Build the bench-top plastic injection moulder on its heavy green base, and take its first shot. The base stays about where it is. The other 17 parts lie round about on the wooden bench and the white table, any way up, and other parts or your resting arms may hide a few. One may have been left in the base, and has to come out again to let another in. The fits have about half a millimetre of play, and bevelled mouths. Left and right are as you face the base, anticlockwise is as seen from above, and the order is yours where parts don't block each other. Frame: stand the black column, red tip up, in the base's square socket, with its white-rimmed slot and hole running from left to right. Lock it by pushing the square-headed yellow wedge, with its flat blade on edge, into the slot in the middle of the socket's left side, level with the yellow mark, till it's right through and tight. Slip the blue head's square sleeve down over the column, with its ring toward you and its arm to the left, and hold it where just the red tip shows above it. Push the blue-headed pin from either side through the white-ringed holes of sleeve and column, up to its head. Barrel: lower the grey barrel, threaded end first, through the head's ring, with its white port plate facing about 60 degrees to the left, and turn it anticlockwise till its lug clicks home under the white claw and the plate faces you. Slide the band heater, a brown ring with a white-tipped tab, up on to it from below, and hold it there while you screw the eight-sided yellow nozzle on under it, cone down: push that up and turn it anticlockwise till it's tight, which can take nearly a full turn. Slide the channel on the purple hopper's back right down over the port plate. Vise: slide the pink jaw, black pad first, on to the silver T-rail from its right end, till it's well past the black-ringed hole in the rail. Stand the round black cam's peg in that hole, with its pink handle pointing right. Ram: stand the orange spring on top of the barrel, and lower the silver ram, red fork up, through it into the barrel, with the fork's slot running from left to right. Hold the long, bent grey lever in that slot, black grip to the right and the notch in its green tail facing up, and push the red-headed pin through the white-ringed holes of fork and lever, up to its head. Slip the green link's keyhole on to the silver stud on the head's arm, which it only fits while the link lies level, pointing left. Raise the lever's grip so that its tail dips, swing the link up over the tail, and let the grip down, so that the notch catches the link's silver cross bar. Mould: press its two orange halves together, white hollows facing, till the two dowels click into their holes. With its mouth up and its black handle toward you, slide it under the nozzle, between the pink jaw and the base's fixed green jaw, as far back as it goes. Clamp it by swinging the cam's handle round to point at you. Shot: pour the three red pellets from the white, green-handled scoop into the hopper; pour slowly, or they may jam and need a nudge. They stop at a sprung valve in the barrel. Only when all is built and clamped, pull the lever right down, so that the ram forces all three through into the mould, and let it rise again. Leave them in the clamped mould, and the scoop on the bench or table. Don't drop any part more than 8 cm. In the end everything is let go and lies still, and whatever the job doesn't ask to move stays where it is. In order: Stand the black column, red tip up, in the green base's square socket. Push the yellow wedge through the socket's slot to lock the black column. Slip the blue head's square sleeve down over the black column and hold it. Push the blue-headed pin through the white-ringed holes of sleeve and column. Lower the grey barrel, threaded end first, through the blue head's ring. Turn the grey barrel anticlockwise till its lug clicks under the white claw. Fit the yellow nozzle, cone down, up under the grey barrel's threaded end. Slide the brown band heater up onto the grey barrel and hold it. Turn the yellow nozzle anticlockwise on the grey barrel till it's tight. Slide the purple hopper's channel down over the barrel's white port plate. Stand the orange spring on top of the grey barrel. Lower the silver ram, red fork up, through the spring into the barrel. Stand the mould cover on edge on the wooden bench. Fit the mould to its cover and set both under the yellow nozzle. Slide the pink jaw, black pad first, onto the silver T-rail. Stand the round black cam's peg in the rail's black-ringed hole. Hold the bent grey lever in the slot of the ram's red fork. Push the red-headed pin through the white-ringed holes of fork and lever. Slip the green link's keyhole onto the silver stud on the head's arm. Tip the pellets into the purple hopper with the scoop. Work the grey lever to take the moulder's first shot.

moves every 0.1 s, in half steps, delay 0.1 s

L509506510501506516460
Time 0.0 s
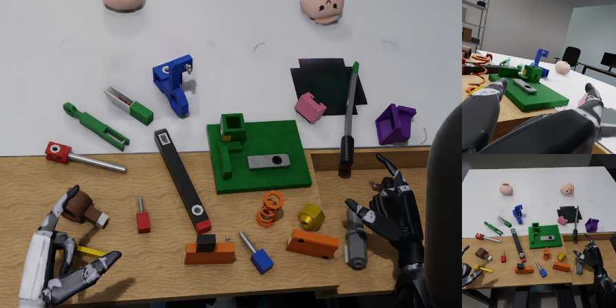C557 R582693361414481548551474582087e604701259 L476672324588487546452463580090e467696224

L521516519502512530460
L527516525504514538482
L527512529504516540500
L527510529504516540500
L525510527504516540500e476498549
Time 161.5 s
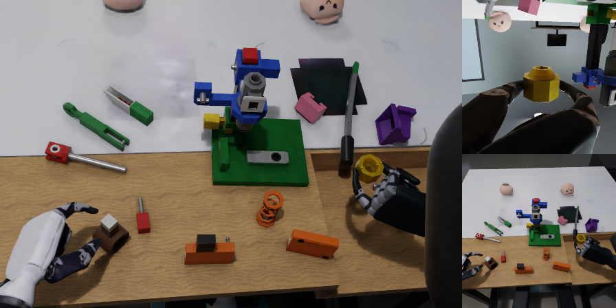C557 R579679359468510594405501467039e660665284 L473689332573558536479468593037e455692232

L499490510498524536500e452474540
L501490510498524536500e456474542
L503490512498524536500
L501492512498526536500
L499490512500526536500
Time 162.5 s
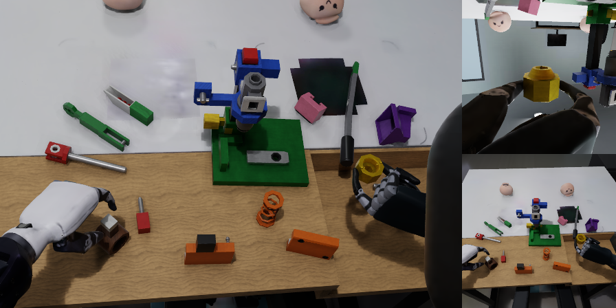C557 R579679359468510594405501467039e660665284 L476689335540592507535478591037e435678249

L499490514502524536500
L499492514500524536500
L501490514500524534500
L501488516502524534500
L499490516502524534500
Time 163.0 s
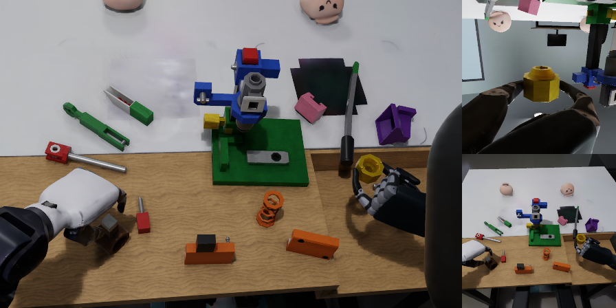C557 R579679359468510594405501467039e660665284 L477689336514599500557492582037e431671260

L497488514503514522500e484466533
L495488512503504510500e487476515
L492490510504498504500
L494494508
L498496506
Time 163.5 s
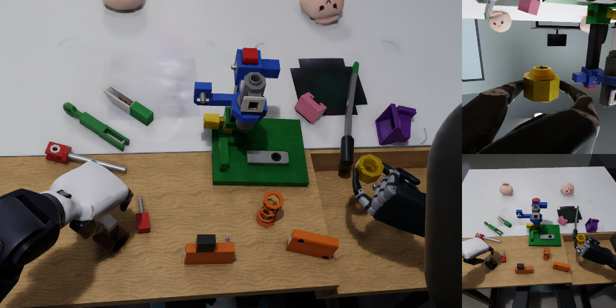C557 R579679359468510594405501467039e660665284 L477689337501600499565500576037e428666265

L498496504
hold
hold
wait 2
L500516500
L498528502
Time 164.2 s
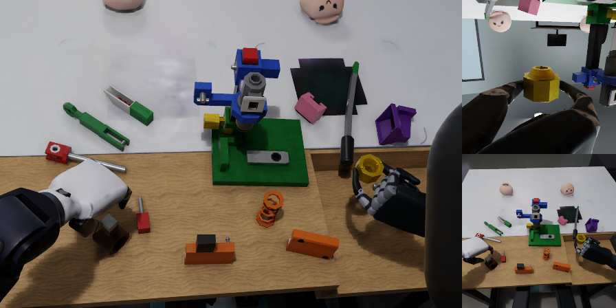C557 R579679359468510594405501467039e660665284 L477688338500600500564500577037e428666265

L502532498
L502530494
L506526494e496496492
L506524496e492492494
L500520496
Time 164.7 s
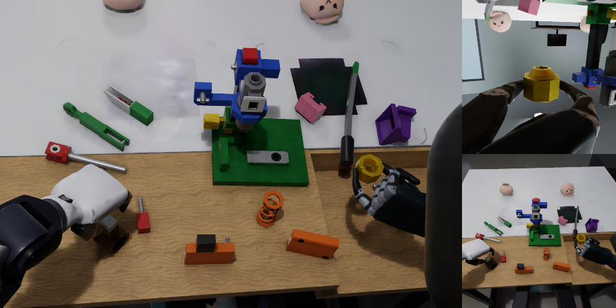C557 R579679359468510594405501467039e660665284 L478694338501600500565499576037e429668264

L494516502
L496518500502500500500
L500518498
L502514494e494494496
L504508496e494490500
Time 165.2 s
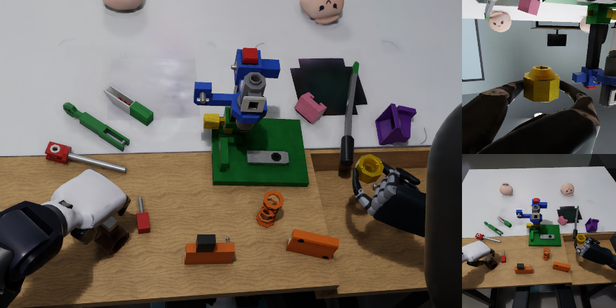C557 R579679359468510594405501467039e660665284 L477697338500600502564498577037e428667263

L500502496
hold
hold
hold
hold
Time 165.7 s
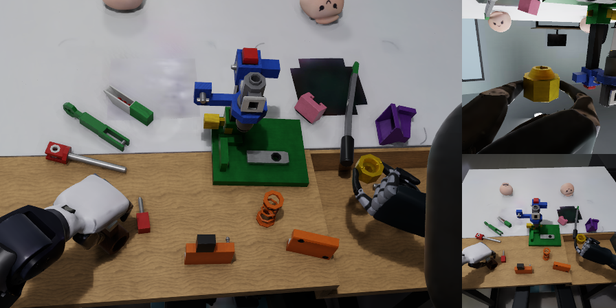C557 R579679359468510594405501467039e660665284 L477699337500600501565500576037e428667262

hold
L502500500500500500460
L502500500500500500460
L500500500500500500486
L500502500498500500489
L500502500498500500489
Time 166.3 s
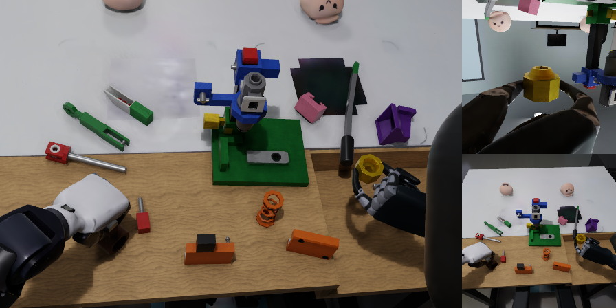C557 R579679359468510594405501467039e660665284 L477699337500600501565500576016e428667263

L502500500500500500489
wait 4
L500474500498500498490
L502448502498500496490
L511440513495496484490
L521448521491494472490
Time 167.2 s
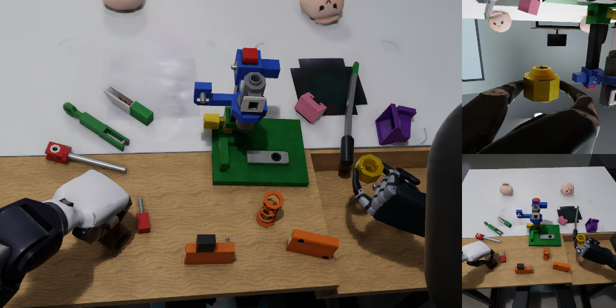C557 R579679359468510594405501467039e660665284 L478695337503600498565500576016e427665264

L527466523490492467490
L527476525488492465490
L535484524488492463490
L537488528488492463490
L541492528488494461490
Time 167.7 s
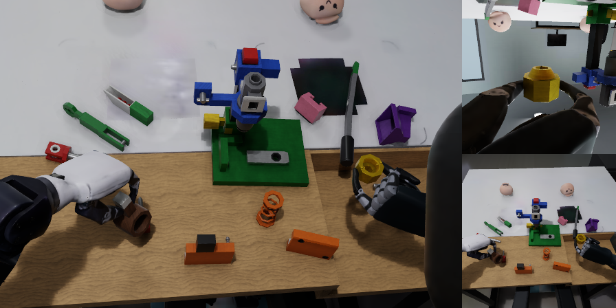C557 R579679359468510594405501467039e660665284 L484687341532594488557491581016e429666269

L543494530488494461490
L544496532486492461490
L546498532486492461490
L546500534488492461490
L548500534488494459490
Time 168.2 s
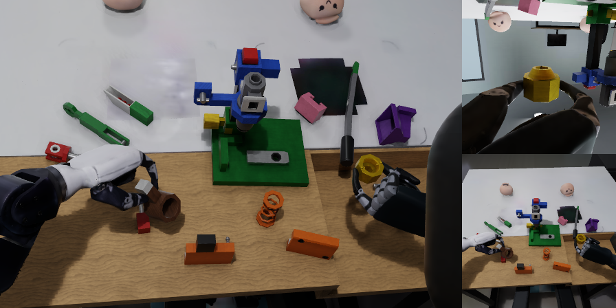C557 R579679359468510594405501467039e660665284 L492687348560578480548485587016e436673274

L548502536486494459490
L548504538486492461490
L550504541486492461490
L552504543486492459490
L552504547486492461490
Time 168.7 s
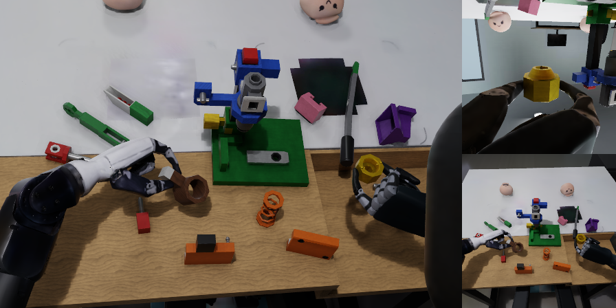C557 R579679359468510594405501467039e660665284 L501689356582552477536485592016e447680279

L552504549486492461490
L551504555486492461490
L551504561486490461490
L547502558486490465490
L541498552489492473490
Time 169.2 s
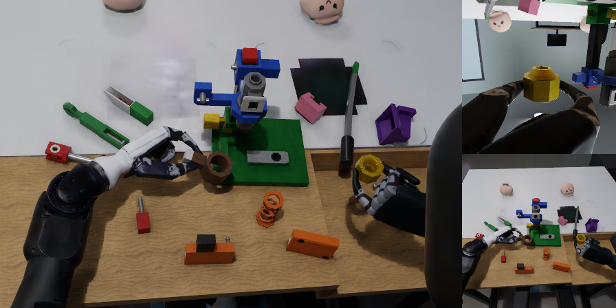C557 R579679359468510594405501467039e660665284 L510693368595522480523490597016e460685287

L532496544493494480490
L526494535497496484490
L521490529497496486490
L517486525499496488490
L513486521499496490490
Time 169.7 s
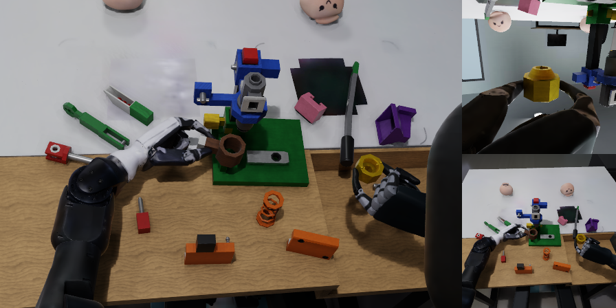C557 R579679359468510594405501467039e660665284 L516694376598508483517495598016e469684294

L513488519498496492490
L511490519498498492490
L511490519498498492490
L511490517498498492490
L509488510
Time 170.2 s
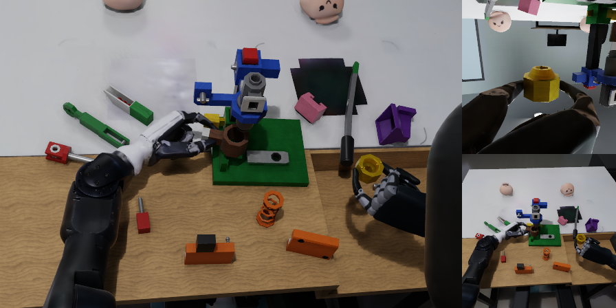C557 R579679359468510594405501467039e660665284 L517693380599502486514497599016e472683297

L506490504
L504492502
L502492502
L502492500
L502492500
L502496500
hold
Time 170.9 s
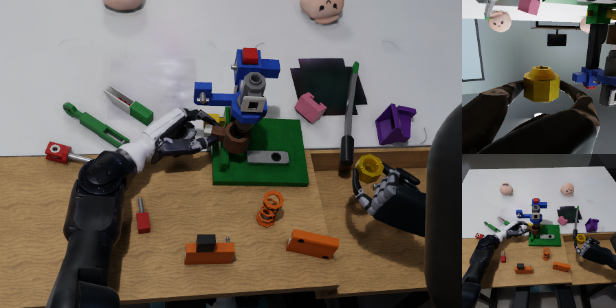C557 R579679359468510594405501467039e660665284 L518692381599500486514497599016e473683298

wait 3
L504500500
L510498502502500500490
L508500502
L506500502
hold
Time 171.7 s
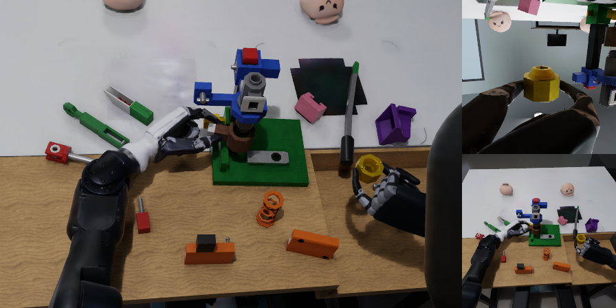C557 R579679359468510594405501467039e660665284 L519691381599499486514495599016e474683298

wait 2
L500498500
L500494500498498498490
L498494500
L498496500
L498494498
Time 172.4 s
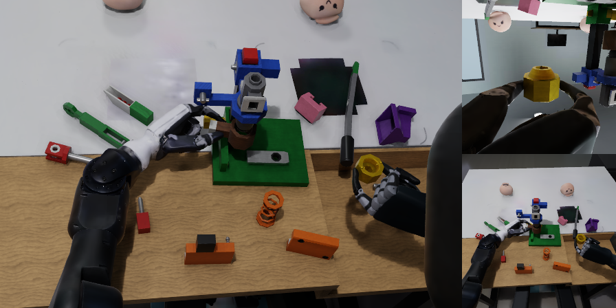C557 R579679359468510594405501467039e660665284 L520689382599499486514495599016e474683298

L496490498
L496488498
L494486500
L494486500
L494482500
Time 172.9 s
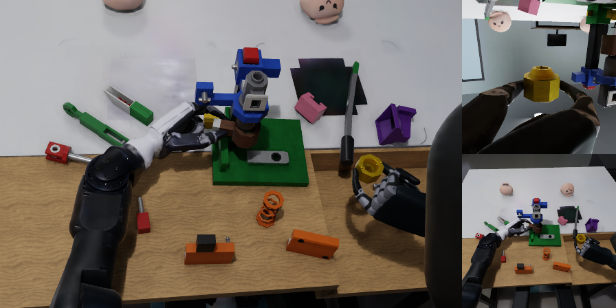C557 R579679359468510594405501467039e660665284 L521687381599498486514496599016e474684297

L492480500
L492478502
L494482502
L494484502
L496486502
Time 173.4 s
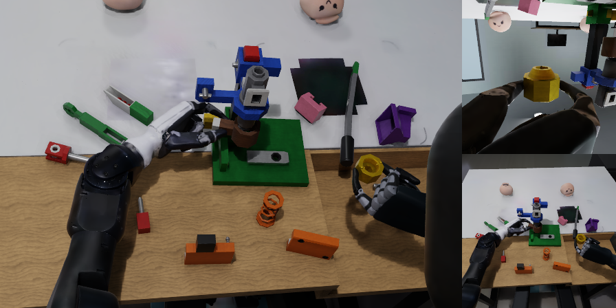C557 R579679359468510594405501467039e660665284 L521686381599499486514498599016e473684296

L496486502
L496486502
L496486502
L496486502
L498488502
L498488502
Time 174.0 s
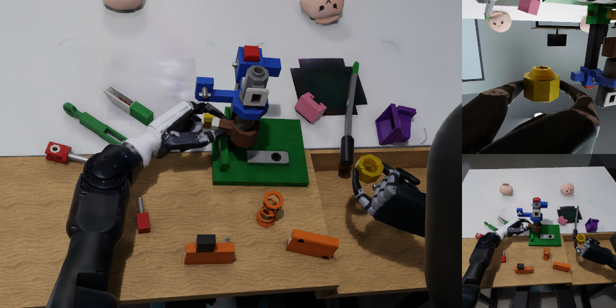C557 R579679359468510594405501467039e660665284 L520686380599499486514498599016e472684296

L498490502
L500490502
L500492502
L500494502
L500496502
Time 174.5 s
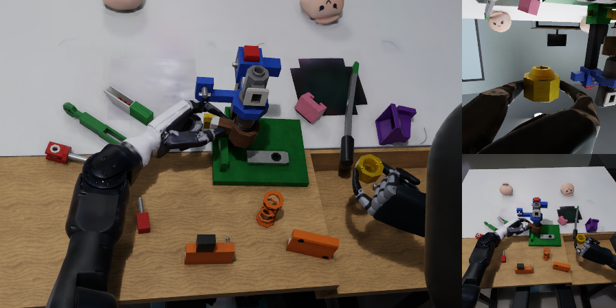C557 R579679359468510594405501467039e660665284 L520685381599498487513498599016e472684296

hold
hold
hold
hold
hold
